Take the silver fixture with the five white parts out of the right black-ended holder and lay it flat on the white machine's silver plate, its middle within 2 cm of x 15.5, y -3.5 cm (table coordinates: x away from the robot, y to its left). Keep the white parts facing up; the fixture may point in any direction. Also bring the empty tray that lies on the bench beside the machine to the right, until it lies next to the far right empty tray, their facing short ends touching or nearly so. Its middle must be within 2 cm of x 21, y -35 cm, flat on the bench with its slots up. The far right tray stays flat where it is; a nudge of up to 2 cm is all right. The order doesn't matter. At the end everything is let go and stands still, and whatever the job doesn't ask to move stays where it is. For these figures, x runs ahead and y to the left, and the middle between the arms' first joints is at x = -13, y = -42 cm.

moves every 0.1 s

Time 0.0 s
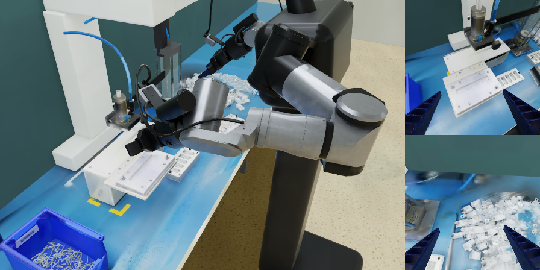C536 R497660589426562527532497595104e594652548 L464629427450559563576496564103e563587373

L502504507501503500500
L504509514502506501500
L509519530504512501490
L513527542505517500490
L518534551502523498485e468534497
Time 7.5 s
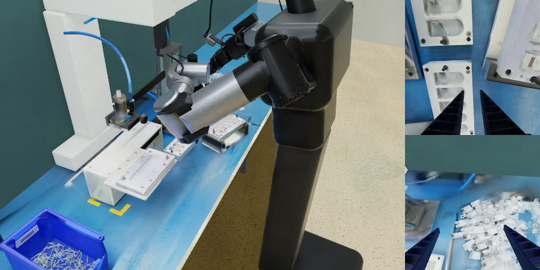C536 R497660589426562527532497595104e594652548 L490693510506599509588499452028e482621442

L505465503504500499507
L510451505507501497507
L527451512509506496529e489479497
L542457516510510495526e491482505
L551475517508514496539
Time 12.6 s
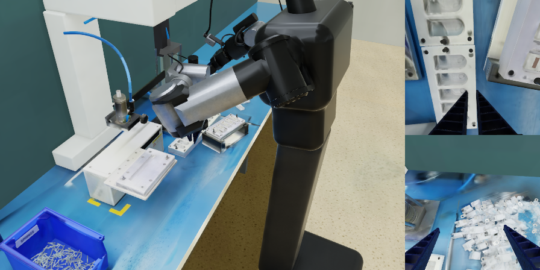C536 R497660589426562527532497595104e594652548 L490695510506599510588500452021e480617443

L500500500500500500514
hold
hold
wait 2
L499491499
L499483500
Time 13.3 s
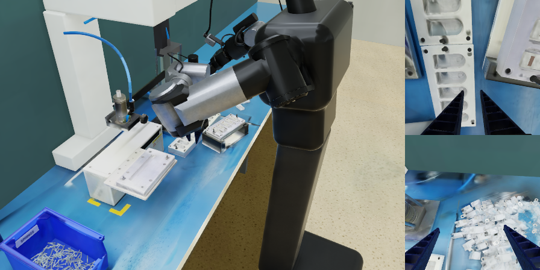C536 R497660589426562527532497595104e594652548 L490693510506599509588499452029e479616442

L505465504504500499507
L511452506507501497507
L528452512509506496529
L543457517510511495525
L552475519508514495539
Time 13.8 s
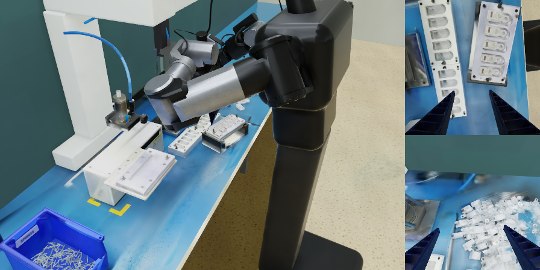C536 R497660589426562527532497595104e594652548 L504673515515597520583499444064e477611442

L552489520507515496527
L540497513504511497524
L525498509503507499511
L511500505501503500506
L504500502
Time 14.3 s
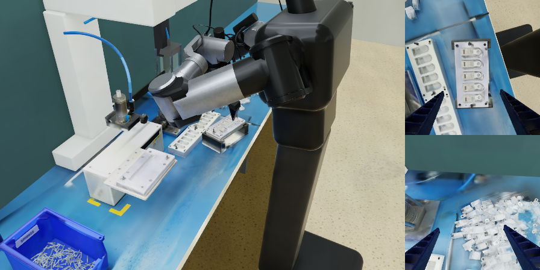C536 R497660589426562527532497595104e594652548 L518671520521595523574500433094e479613449

hold
hold
hold
L502507501
L503514503
L505523504
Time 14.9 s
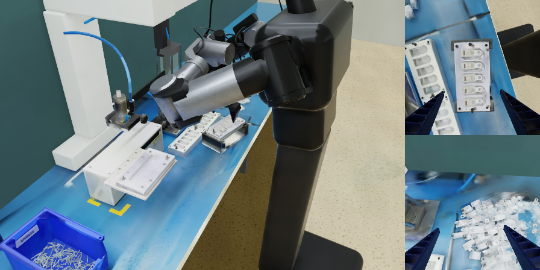C536 R497660589426562527532497595104e594652548 L519675521520595523574500433094e480615449

L506527505
L506524504
L505519503
L504515503
L504514503
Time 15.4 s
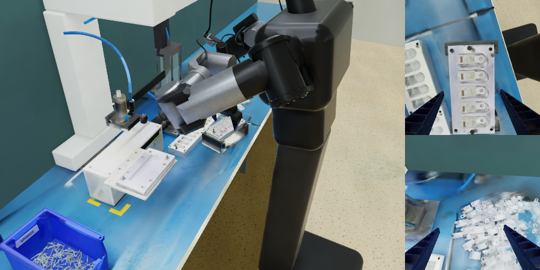C536 R497660589426562527532497595104e594652548 L521685523521595523574500433094e483620450

L502508502501501499460
L501503500501501499460
L500501499500500500473
L499500500500500500484
L499500500500500500484
L500500500500500500484
L500494500
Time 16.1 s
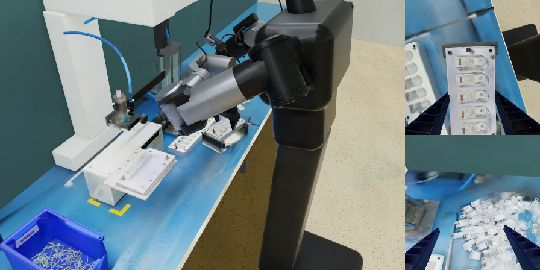C536 R497660589426562527532497595104e594652548 L522686524522595523574500432071e483620450

L500488500
L500483501
L500482502
L500488502
L500495502e502502501
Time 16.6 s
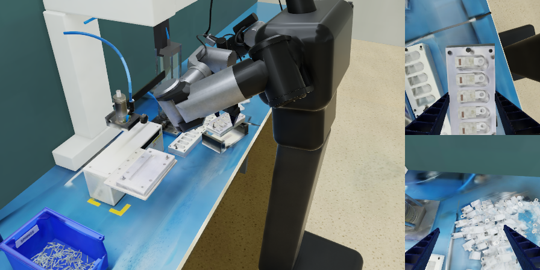C536 R497660589426562527532497595104e594652548 L521681523521595523574500432071e482618451

L500498501e502504500
L502498502
L502498502
L502498502
L502498501
hold
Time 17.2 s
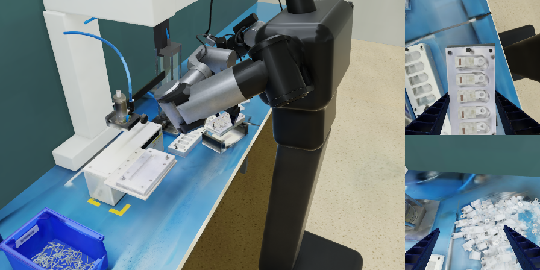C536 R497660589426562527532497595104e594652548 L521680523521595523574500432071e482619450

hold
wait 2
L495497496
L490493491
L478486480500498501490
L470479471
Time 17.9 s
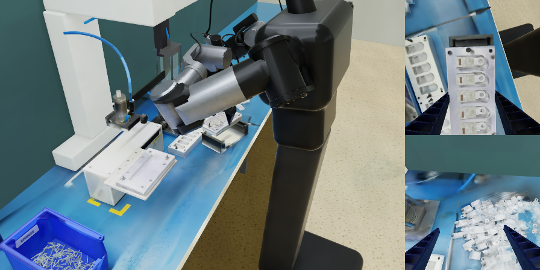C536 R497660589426562527532497595104e594652548 L516676518521595523574500433071e480615443

L463474463500497501490
L461471458500496500490
L468470451500491500490
L476470448500487501490
L487472443500484501490
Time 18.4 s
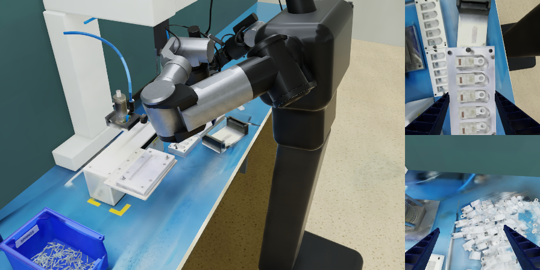C536 R497660589426562527532497595104e594652548 L500660494518595526583500445071e480600415

L492473441500481501490e526462430
L490476440500481500490e539449429
L483479440500480500490
L468487444499481501490
L458494444497483501490e545519464
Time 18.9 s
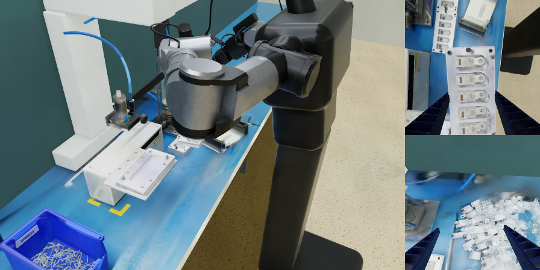C536 R497660589426562527532497595104e594652548 L493650468509595531596500471071e498578386

L445497441499481500490e540542469
L436499439499479500490e535533477
L442501448499481499490
L449501458500485499490
L458508466500488500490
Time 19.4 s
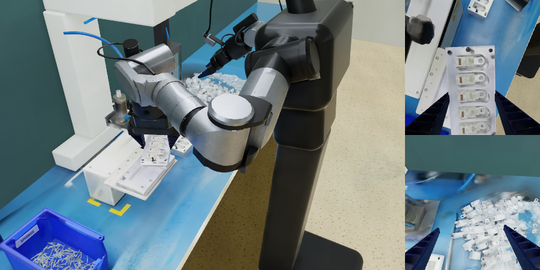C536 R497660589426562527532497595104e594652548 L465650443500595532600500498071e509590378

L469514474500491500490
L486519486500495499490
L495520494
L500516499
L500511499
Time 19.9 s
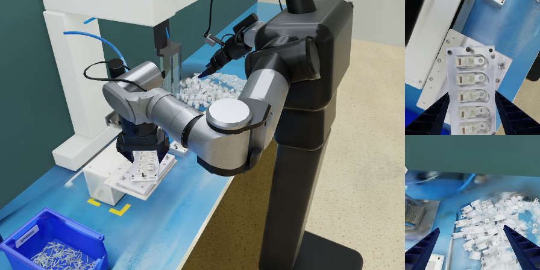C536 R497660589426562527532497595104e594652548 L460658438499595532600500504071e510592378

L499505499
L500502499
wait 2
L500501499
L500502499
L500502500500500500522
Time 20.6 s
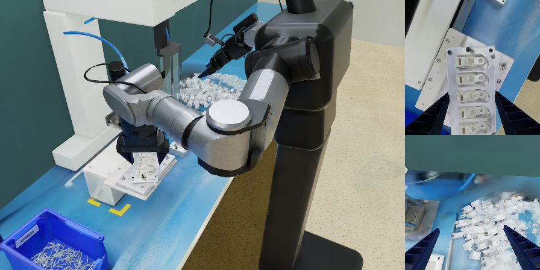C536 R497660589426562527532497595104e594652548 L459659438498595532600500504073e510592378

L500501500500500500522
L501501499499500500516
hold
L501493496
L501485494
